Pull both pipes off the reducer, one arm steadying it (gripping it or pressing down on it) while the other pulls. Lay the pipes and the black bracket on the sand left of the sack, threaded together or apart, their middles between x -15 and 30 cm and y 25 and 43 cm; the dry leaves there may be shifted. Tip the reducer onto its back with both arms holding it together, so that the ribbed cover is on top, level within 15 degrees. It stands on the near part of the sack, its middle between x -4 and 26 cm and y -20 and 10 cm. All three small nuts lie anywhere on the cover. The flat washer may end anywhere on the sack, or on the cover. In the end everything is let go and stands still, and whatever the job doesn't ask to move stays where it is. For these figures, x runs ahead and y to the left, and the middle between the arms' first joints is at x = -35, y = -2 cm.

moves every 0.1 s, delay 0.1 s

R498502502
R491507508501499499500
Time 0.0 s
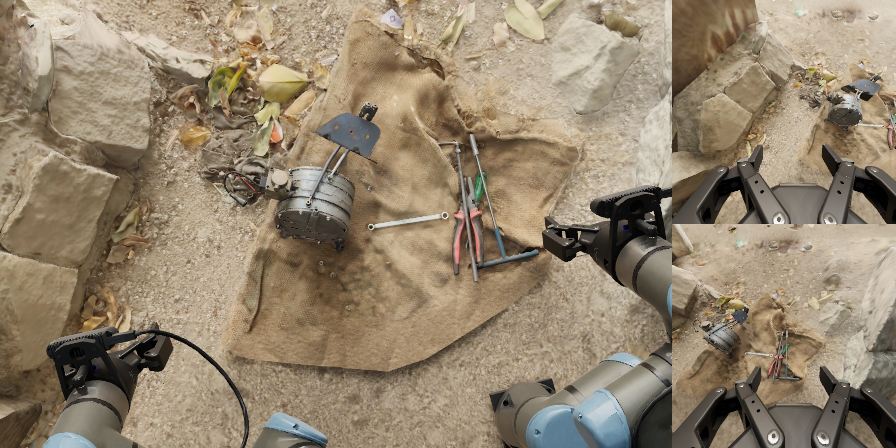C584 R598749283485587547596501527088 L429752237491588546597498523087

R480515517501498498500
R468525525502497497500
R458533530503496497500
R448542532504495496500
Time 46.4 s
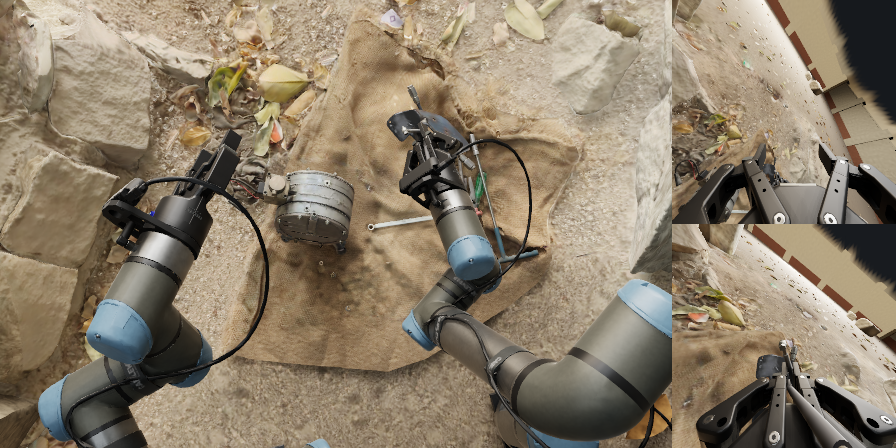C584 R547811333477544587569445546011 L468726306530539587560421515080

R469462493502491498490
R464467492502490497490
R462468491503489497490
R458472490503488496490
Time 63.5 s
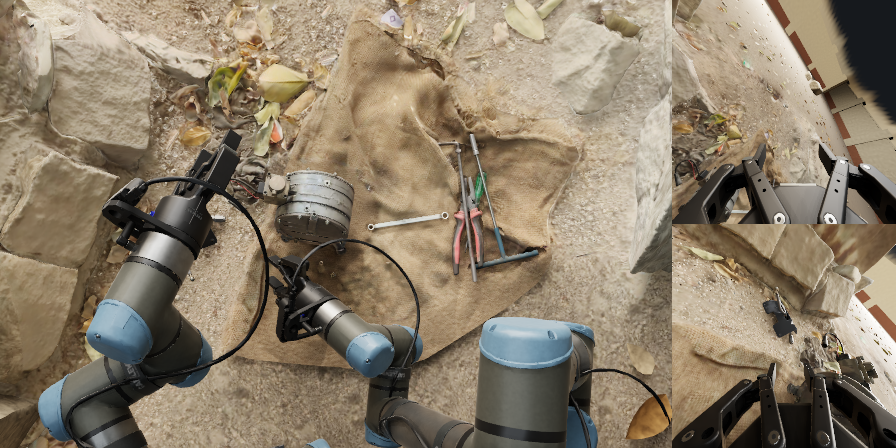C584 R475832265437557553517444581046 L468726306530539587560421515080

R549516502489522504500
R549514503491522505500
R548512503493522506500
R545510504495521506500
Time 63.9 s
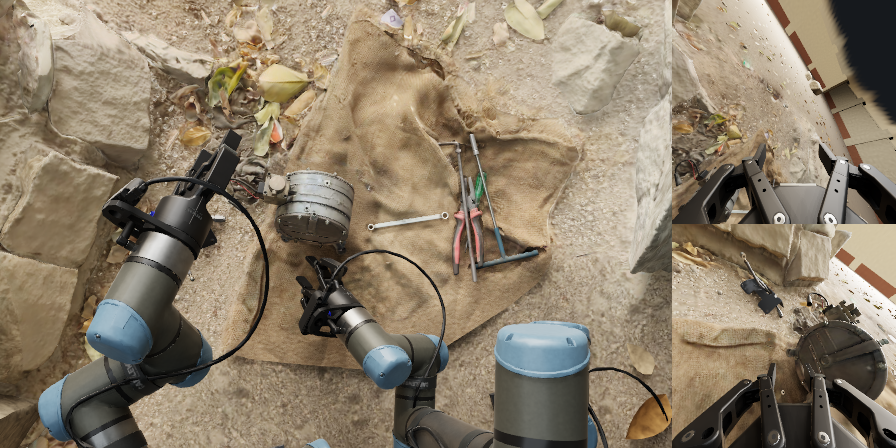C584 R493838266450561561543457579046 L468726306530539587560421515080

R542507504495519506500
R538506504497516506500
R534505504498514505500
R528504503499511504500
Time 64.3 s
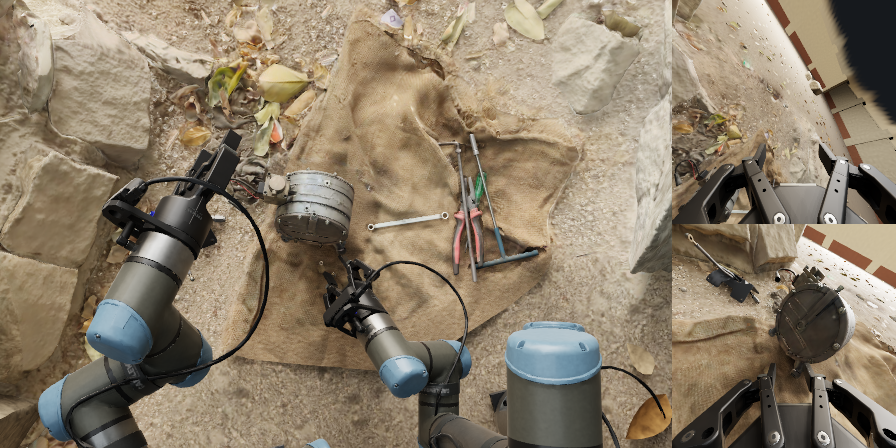C584 R507840267460561568564466569046 L468726306530539587560421515080

R521502503499509503500
R513501501499505502500
R506501501
R502501500
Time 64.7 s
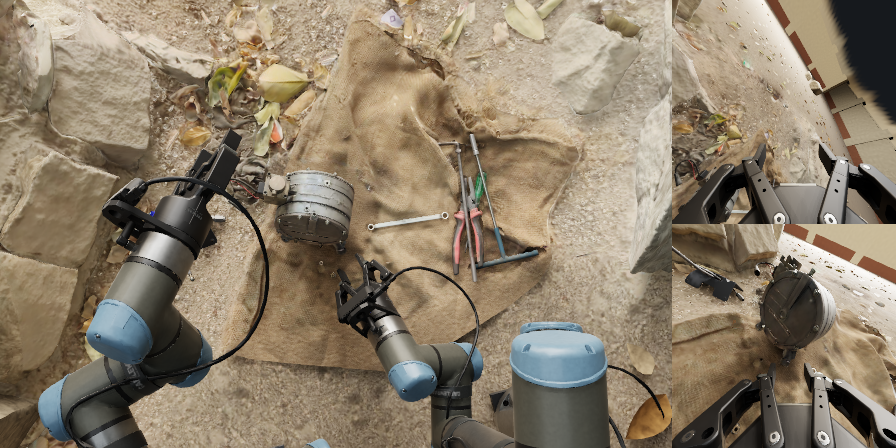C584 R514841268464560571572469562046 L468726306530539587560421515080

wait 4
L499505501
L496519506499499498500
L492539512498498496500
L489560516496497493500
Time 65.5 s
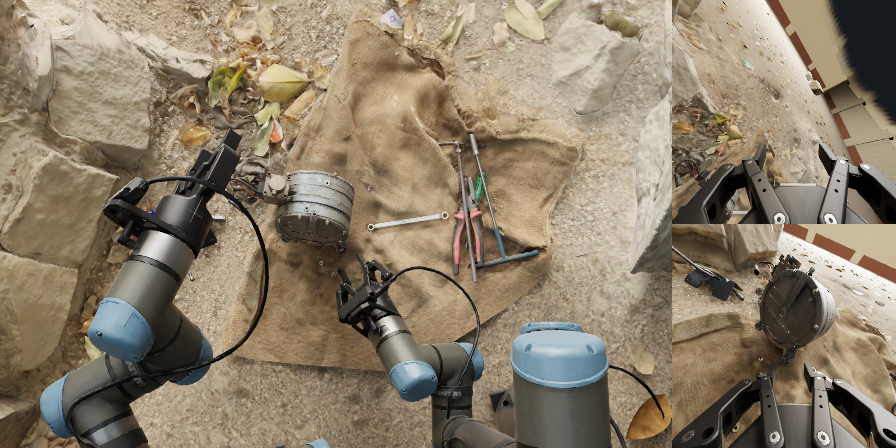C584 R514841268464561571572469562046 L468730307530539587559421516080

L488577516495497491500
L490591512494496489500
L493599506494495488500
L498603499494495488500
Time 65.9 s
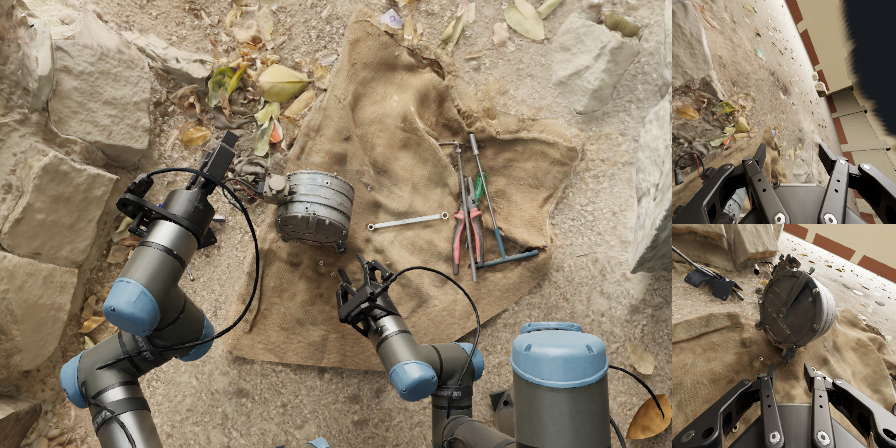C584 R514841268464561571572469562046 L464758312530541586548416523080

L503602491493495488500
L508597482493495488500
L512588475493494488500
L514577472494495489500
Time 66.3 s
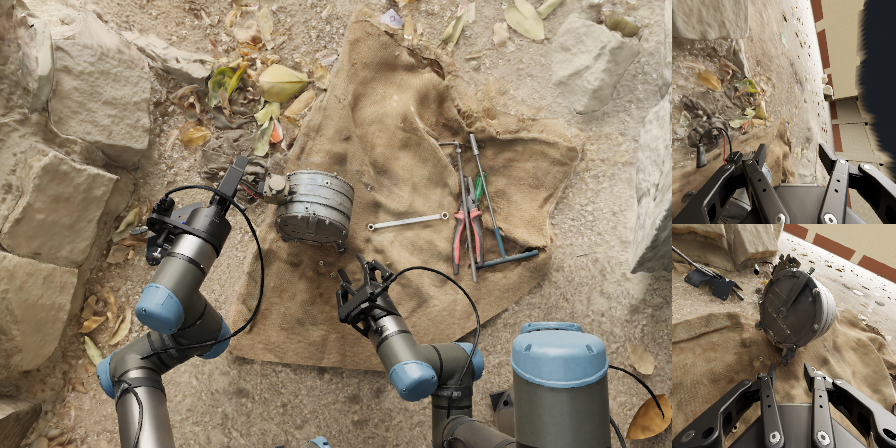C584 R514841268464561571572469562046 L465794308531544584533412533080

L516563471495495490500
L515549473496496492500
L512535478496497493500
L507521486497498496500
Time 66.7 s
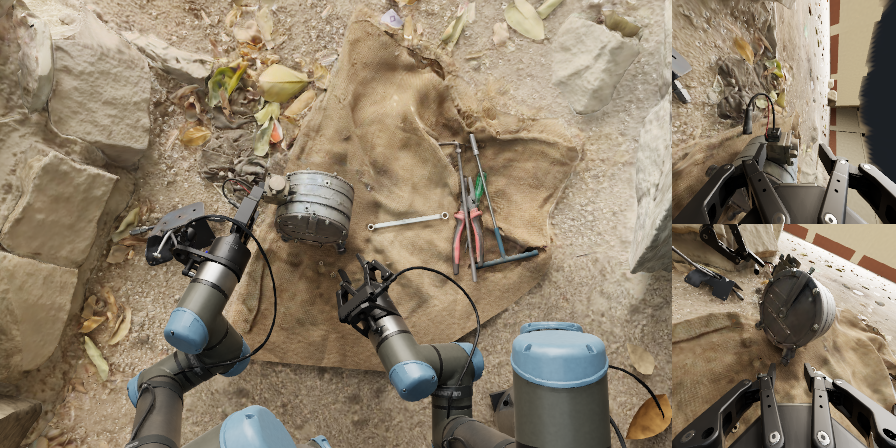C584 R514841268464561571572469562046 L471816298531545584520411540080

L503509494
L501502498
hold
hold
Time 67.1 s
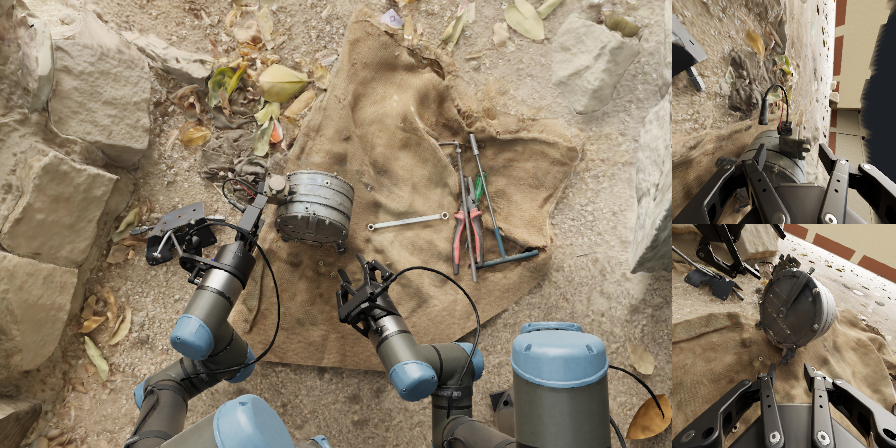C584 R514841268464561571572469562046 L472820296531546583518411542080

hold
R498504504 L502501502503500499500
R496507509501500499500 L503501505505500498500
R494508510 L503502506505501498500
R494507509 L502501506505501498500
R494508510 L502501506505500498500
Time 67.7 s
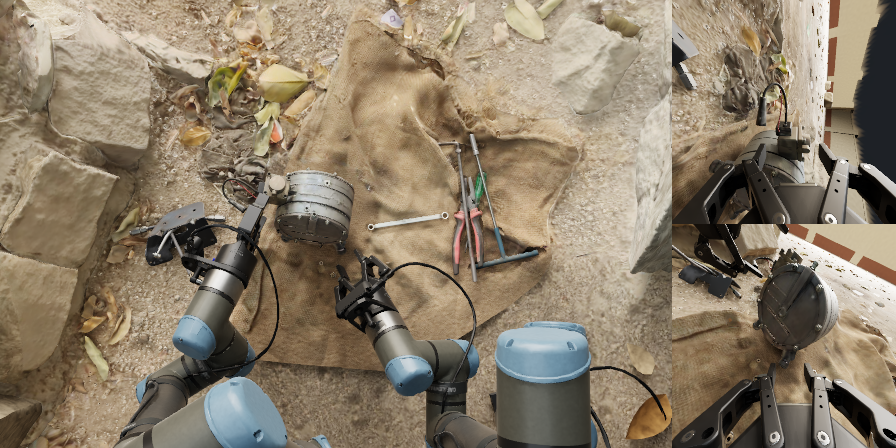C584 R513843271465561572571468562046 L473821297533541585516409538080

R494509511501500499500 L502502507506500498500
R494508510 L503501507505500498500
R494507509 L503502506505500498500
R496504507 L502501504503500499500
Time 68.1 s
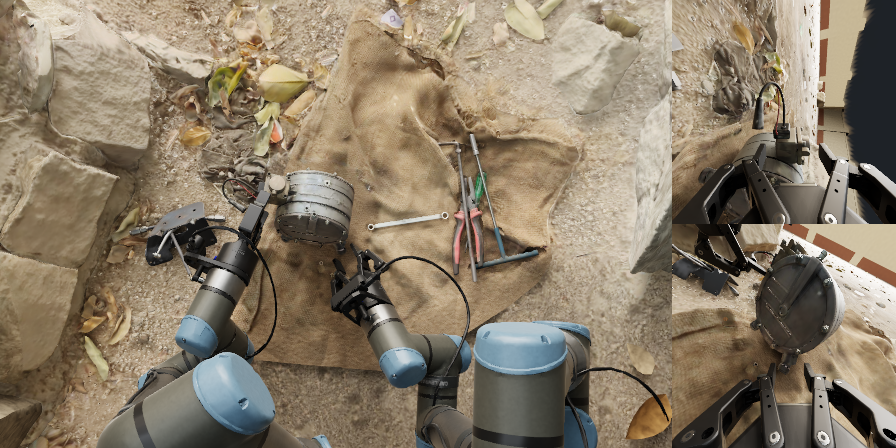C584 R511847274466560572571466562046 L473821300534534588514406531080

R496504506 L502502505502500499500
R496504506 L502501506
R495505507 L503501507502500499500
R496505506501500500500 L502501505
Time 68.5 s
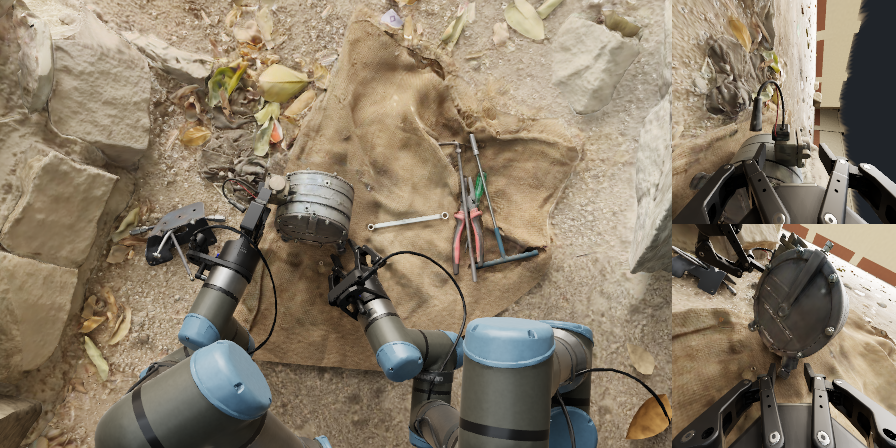C584 R510848277466560572571466562046 L474822301534532589513405529080

R497504505 L502502505
R497503505 L501501504501500500500
R497502505 L501501505
R497502503 L501501503
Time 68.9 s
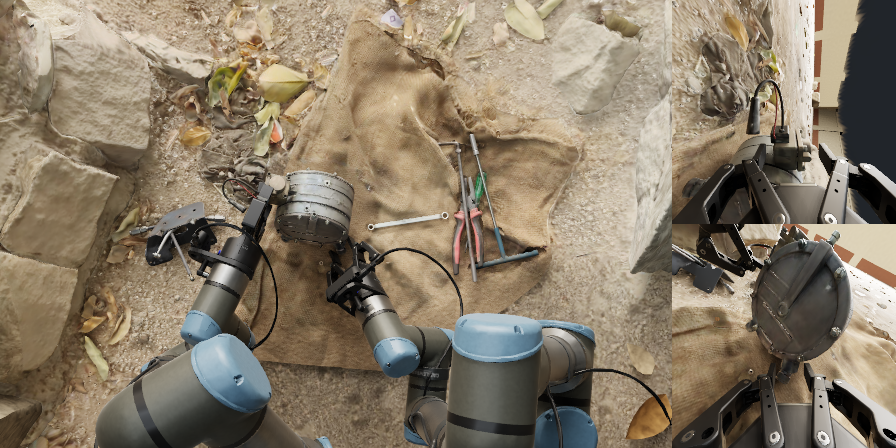C584 R509850278466560573571466561046 L475822303534530589512405528080

R498502502 L501501503
R498501502 L501501503
R498501503 L501501504
R498501503 L502502504
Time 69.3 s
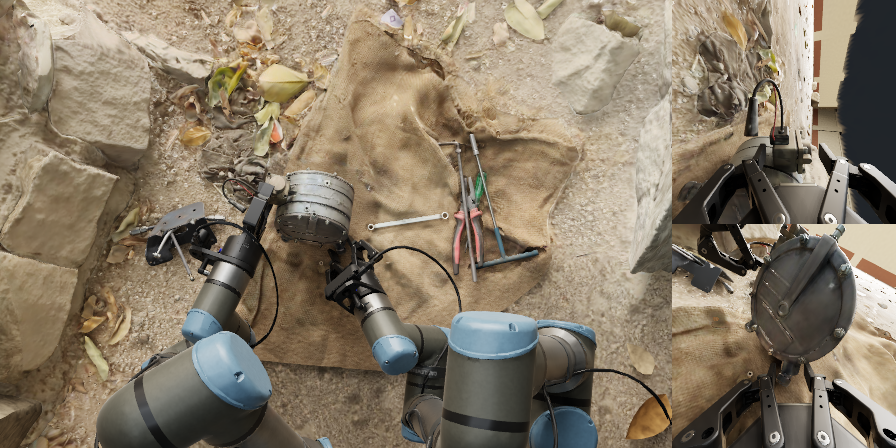C584 R509851279466560573571466561046 L475822304534530589512405527080

R498502503 L501502503
R498502502 L501501503
R498501502 L500501503
R498501502 L501501503
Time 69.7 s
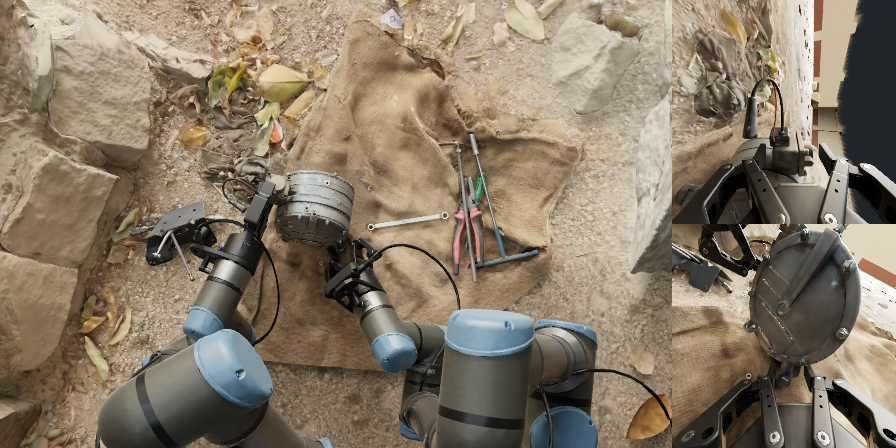C584 R508852280466560573571466561046 L476823305534530589512405527080

R498501503 L501501503
R498501502 L501501503
R498501502 L501501503
R498501502 L501501502
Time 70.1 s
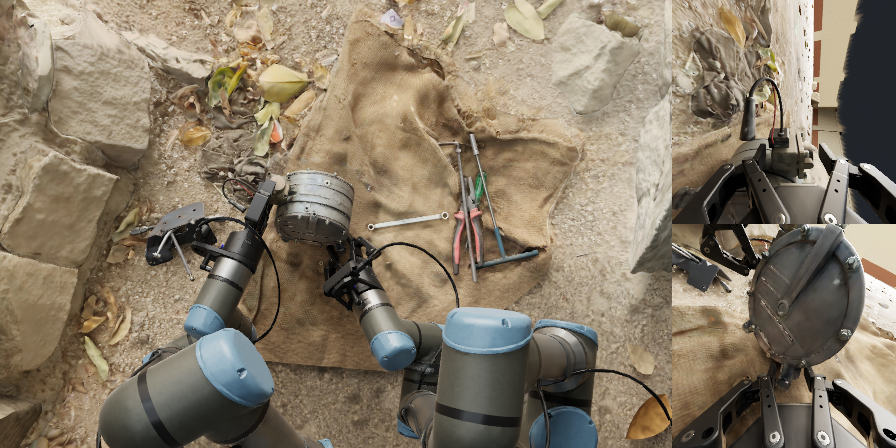C584 R508852281466560573571466561046 L476823306534530589512405527080

R498501502 L501501502
R498500502 L500501503
R499500501 L500501502501500500495
R499500501 L500500501501500500495
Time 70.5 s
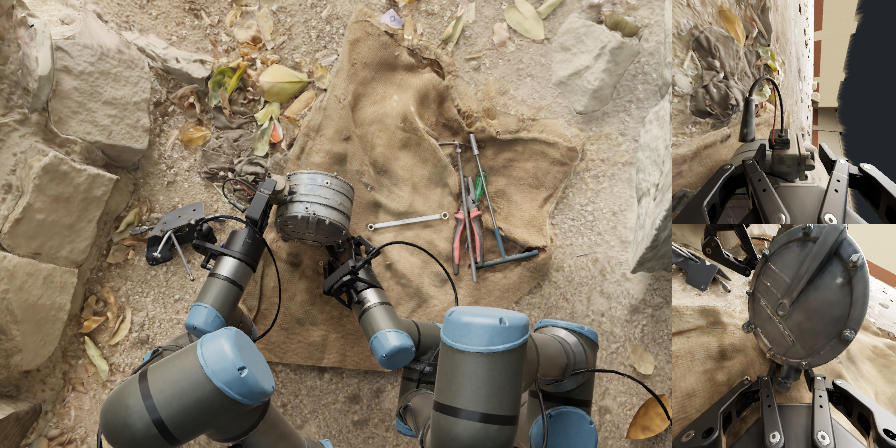C584 R508853282466560573571466561046 L476823307534530589512405527080

R499500500500500500493 L500500500500500500490
R499500501500500500493 L500500501500500499495
R499500501500500500490 L500500501500500500493
hold
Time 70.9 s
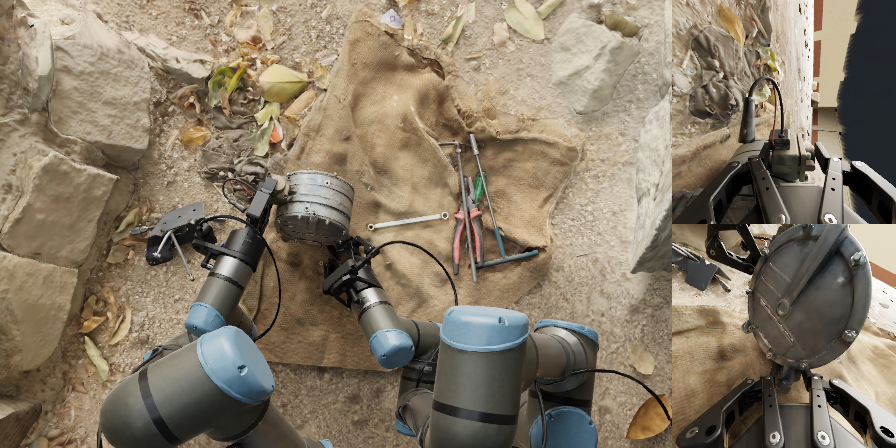C584 R507853282466560573571465561040 L476823307534529589512404527069

R500500500500500500495 L500500500500500500495
hold
L501500500500500500494
hold
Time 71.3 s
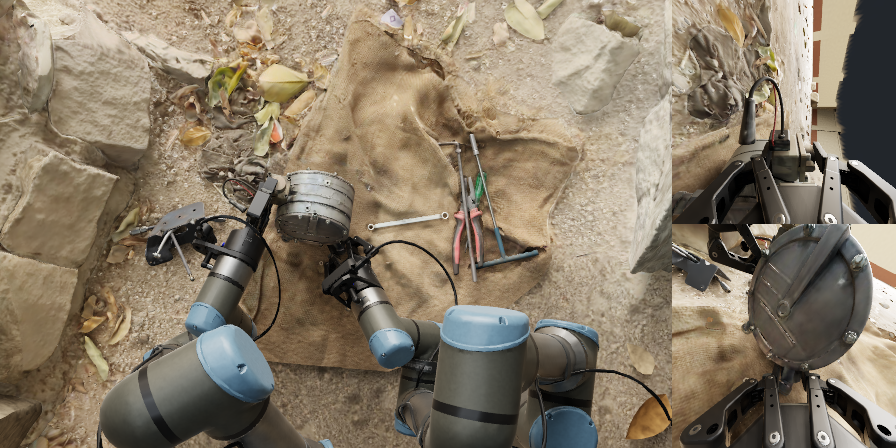C584 R507853282466560573571466561035 L476823307534529589512404527064

R500500500500500500466 L500501501500500500460
R500500500500500500466 L500500500500500500460
R500500500500500500466 L500500500500500500460
L500500500500500500460
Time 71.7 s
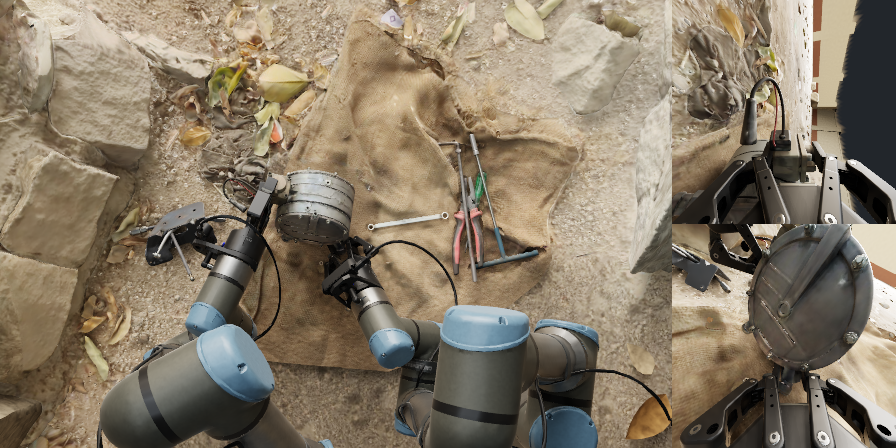C584 R507853282466560573571466561035 L476823307534529589512404527062

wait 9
R500497500 L500497500
R500495500 L500495500
R500490499498500500490 L500491500498500500490
R500486498496499501490 L500488501496499501490
R500482497492499502490 L500488503492499502490
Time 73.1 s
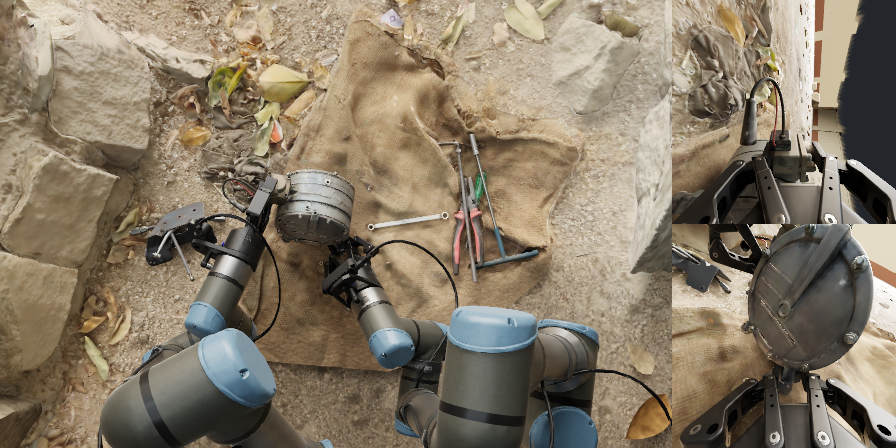C584 R507851282466561572571466562035 L476822307534531589512405529062

R500483496489498502490 L500491505490498502490
R500483496488498502490 L500492506489498502490
R500484497486498503490 L499495507487497502490
R499484497484497503490 L499498508485498503490
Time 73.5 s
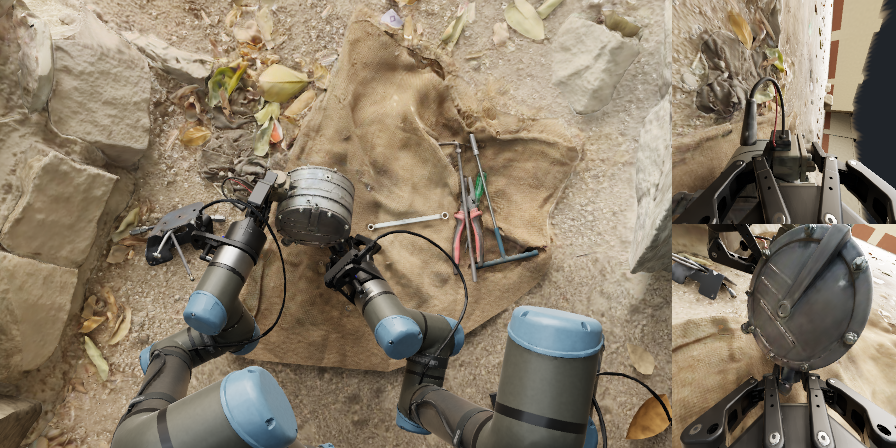C584 R508846280464570562570476568034 L477820308531544584512410542062

R500485497482497503490 L499501509483497503490
R500485498482497502490 L499502510483497503490
R500485499482497502490 L499503510483497502490
R500486501482496502490 L498504510483497501490
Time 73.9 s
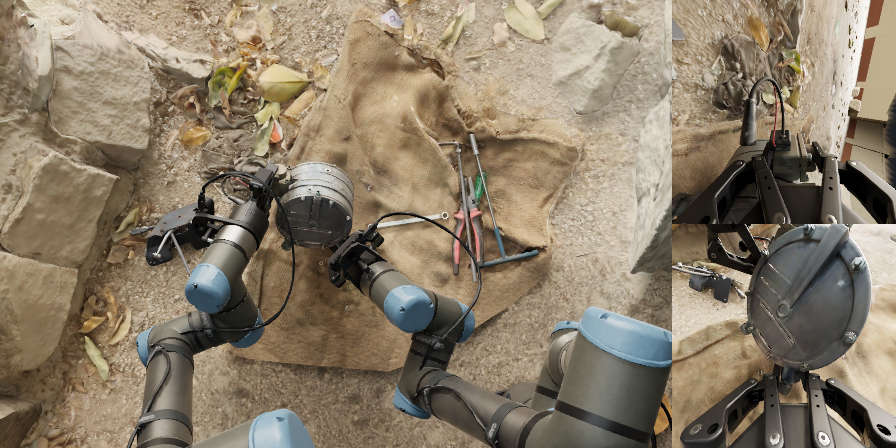C584 R508842279460581543568494573034 L476822311527562573513422561062

R500487501482496503490 L498505509483497501490
R500487502482497502490 L498506509483497502490
R500487503482497502490 L498508509483497502490
R500488504482497501490 L498509509483497501490
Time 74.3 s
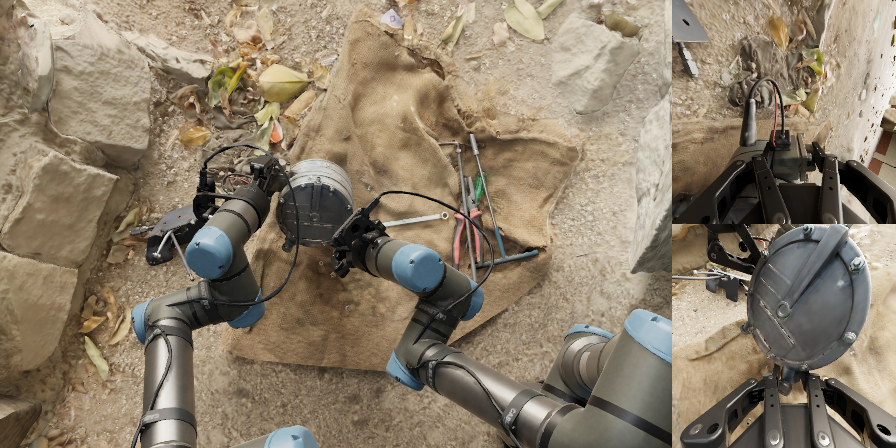C584 R509838279458588522565513575034 L476826314523578558511439578062

R500489504483496502490 L497511508483497500490
R500491504484497501490 L497511506484497500490
R500493503489498501490 L498508505489498501490
R499494503490498501490 L498507504491498501490
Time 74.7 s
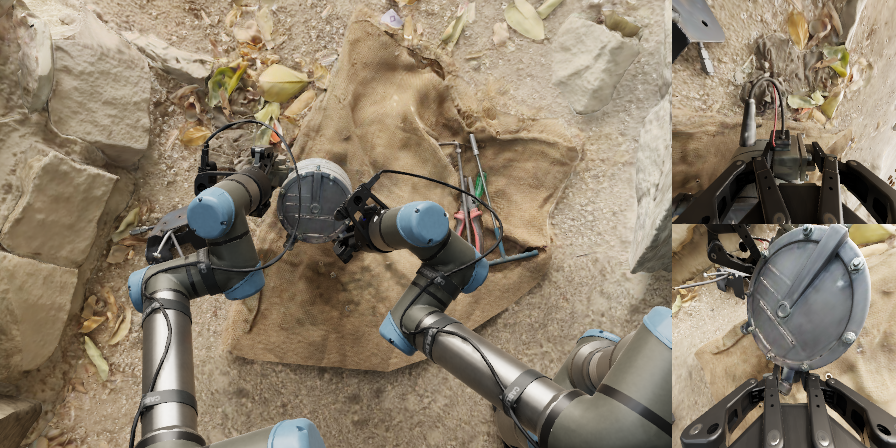C584 R510835281457590501562529573034 L475830316521589541508457590062

R500495503490498501490 L498507504491498500490
R499494504489497501490 L497508504490498500490
R499495502492498501490 L498506503493499500490
R499496502494499501490 L498505503494499501490
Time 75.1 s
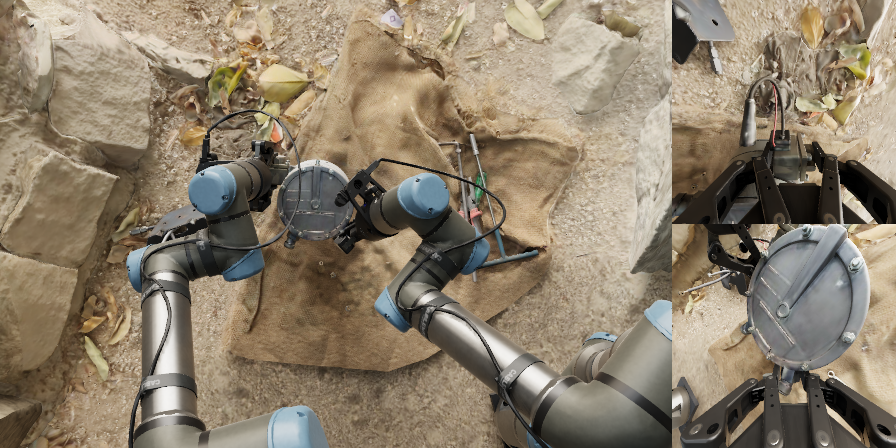C584 R510834282457590488560538570034 L475834316521593530506468595062

R499496502494499501490 L499505502494499500490
R499496503493499500490 L498505503494498500490
R499496502494498500490 L498505502494499500490
R499496502495499501490 L498504502495499500490
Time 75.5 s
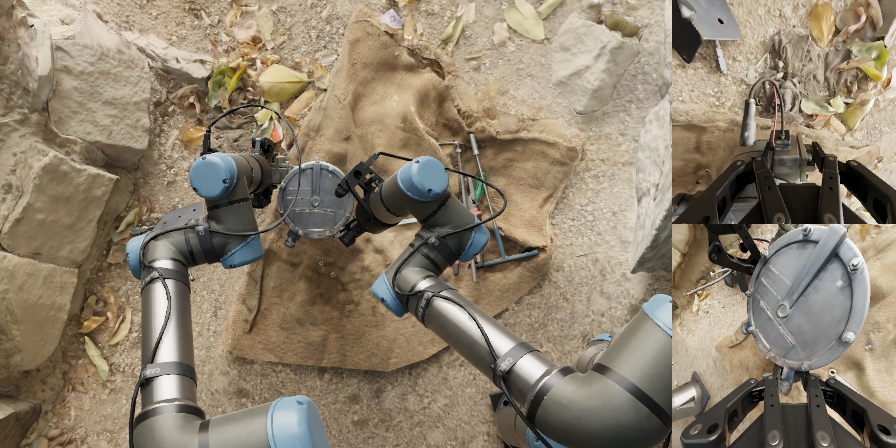C584 R510834282457588480560544567034 L475836316520595522505476597062

R499497501495499501490 L499503502495499500490
R498497501497499501490 L498502502
R498497501497499501490 L498501502498499500490
R499497501497499501490 L499501502498500500490
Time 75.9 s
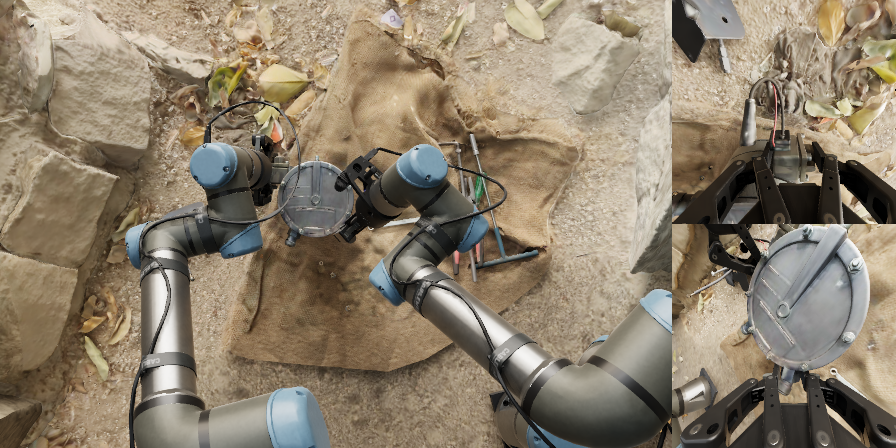C584 R511833283458587475559547565034 L475838316520596517504482598062

R499497501497499501490 L499502502497500500490
R499497501497499500490 L499501502
R498497501 L498501501498499501490
R498497501497499501490 L498501502
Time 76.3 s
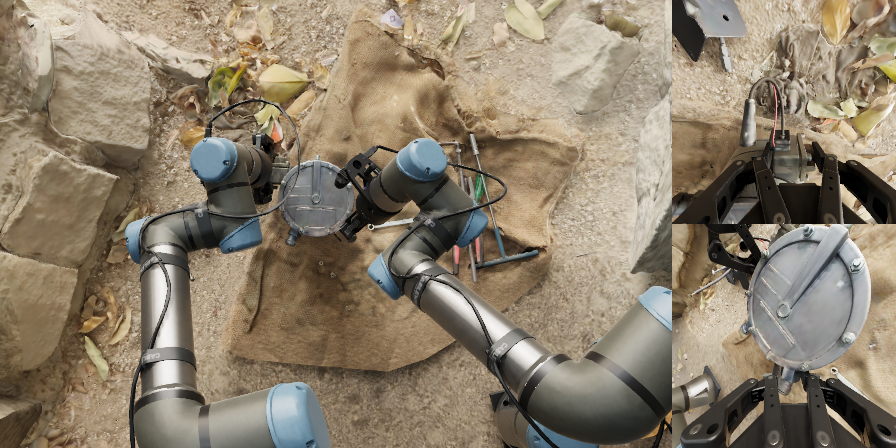C584 R511833283458586472559549564034 L475839316521597513504485599062

R498497502 L498502502498499500490
R499497501497500501490 L499501502498500500490
R498496501 L499501502498500500490
R498497501498499501490 L498501501498499500490
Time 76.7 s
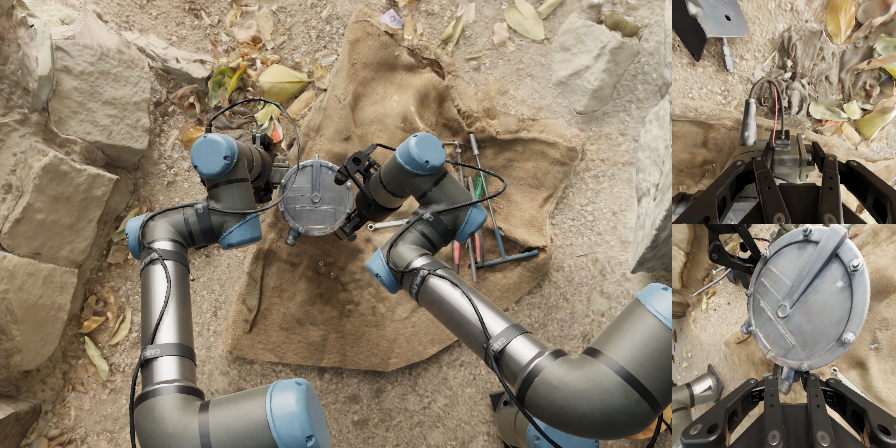C584 R511833284458585469559552563034 L475840316520597511503489599062

R499497501498499501490 L498501501498499500490
R499497501497499501490 L498501501498499500490
R499497501 L499501502498500500490
R498497501498499501490 L498502502498500500490
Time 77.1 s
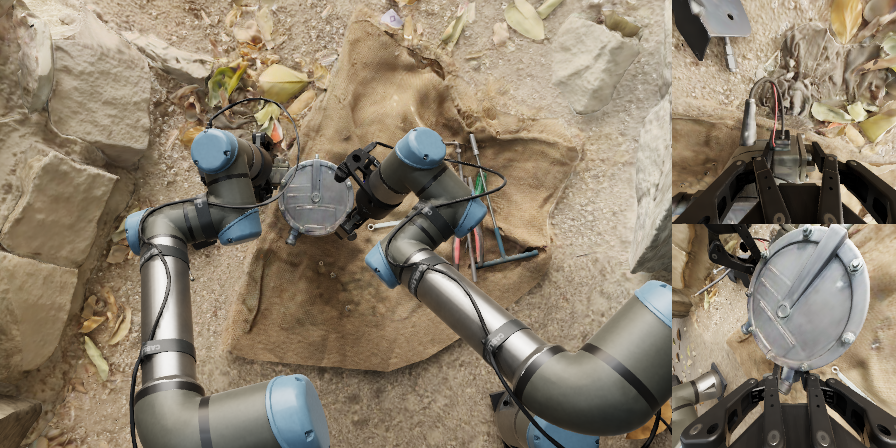C584 R511833284459584466558553561034 L475841316520598508502492600062

R498497501 L499500502
R498497501 L498500502
R498497500 L498499502
R498497501 L498499502
